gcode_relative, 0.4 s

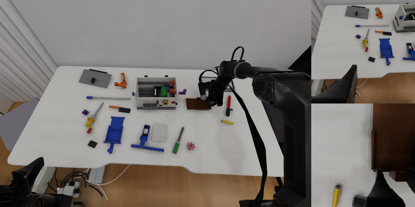R 463 -270 43, -2 3 -100, 100 4 -2, 38. L 84 305 340, 76 0 -65, -2 -100 -2, 100. Camera 22 -2 684, 54 2 -84, 3 -100 0

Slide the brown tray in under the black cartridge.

T1 G91 G1 X0.0 Y-1.6 Z0.1 A0.0 B0.0 C0.0 S38.2
